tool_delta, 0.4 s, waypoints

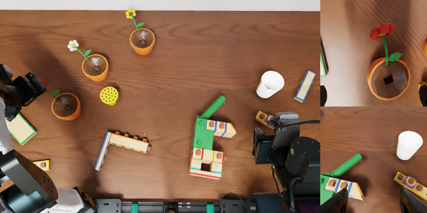R 271 672 181, -5 58 82, 100 1 6, 50. L -385 738 297, 1 93 36, 76 -24 60, 90. Camera 901, 0 94 34, 100 0 0

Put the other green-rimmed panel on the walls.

R496508504495499502501 L512400489529509494501
